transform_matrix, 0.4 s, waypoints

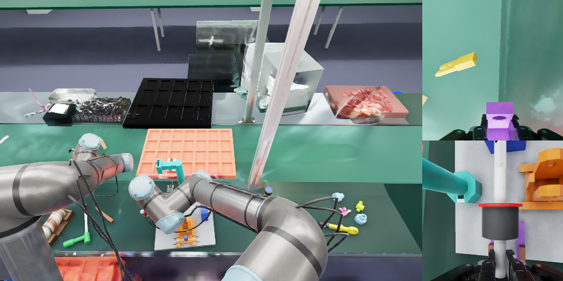R 360 251 77, 22 3 -97, -96 -14 -23, 16. L 533 719 60, 0 62 -79, -100 -3 -2, 30. Camera -59 10 974, 68 4 -73, 5 -100 0
right matrix: 0.142 -0.964 0.224 0.360 -0.990 -0.139 0.031 0.251 0.001 -0.226 -0.974 0.077; gripper: 0.016
left matrix: 0.036 -0.999 0.001 0.533 -0.788 -0.028 0.615 0.719 -0.615 -0.023 -0.788 0.060; gripper: 0.030

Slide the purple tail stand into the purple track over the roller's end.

right matrix: 0.142 -0.964 0.224 0.360 -0.990 -0.139 0.032 0.249 0.001 -0.226 -0.974 0.078; gripper: 0.000
left matrix: 0.076 -0.996 0.037 0.462 -0.986 -0.070 0.152 0.580 -0.149 -0.048 -0.988 0.068; gripper: 0.000
